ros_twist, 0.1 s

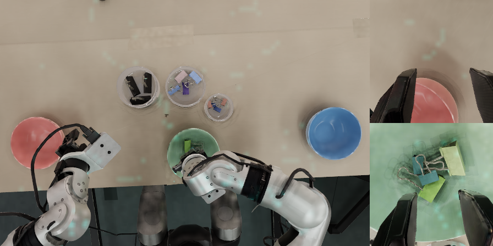R 242 -14 60, 10 7 -99, -50 86 1, 33. L 295 227 111, 47 15 -87, -74 -48 -48, 44. Camera 338 -4 722, -2 1 -100, -3 -100 -1

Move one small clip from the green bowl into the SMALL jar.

right_twist: {linear: {x: 0.006, y: 0.006, z: -0.018}, angular: {x: -0.09, y: -0.03, z: 0.84}}
right_gripper: {position: 0.033}
left_twist: {linear: {x: 0.000, y: 0.000, z: 0.000}, angular: {x: 0.00, y: 0.00, z: 0.00}}
left_gripper: {position: 0.045}
